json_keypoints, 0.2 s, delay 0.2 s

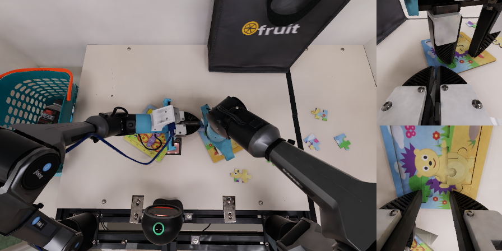R 264 -102 19, 5 -2 -100, -90 -44 -4, 47. L 311 -46 20, 12 -91 -39, -99 -12 -2, 4. Camera 143 -26 585, 28 1 -96, 1 -100 -1
{"right": {"points": [257.8, -100.3, 139.1, 293.4, -87.7, 20.5, 233.7, -116.9, 18.1]}, "left": {"points": [296.4, 63.8, 67.1, 298.9, -47.0, 19.6, 322.5, -44.1, 20.1]}}

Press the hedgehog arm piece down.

{"right": {"points": [258.6, -99.8, 145.6, 280.5, -93.9, 26.3, 248.2, -109.7, 25.1]}, "left": {"points": [291.9, 70.8, 49.9, 294.5, -35.4, -7.2, 317.7, -32.3, -7.1]}}
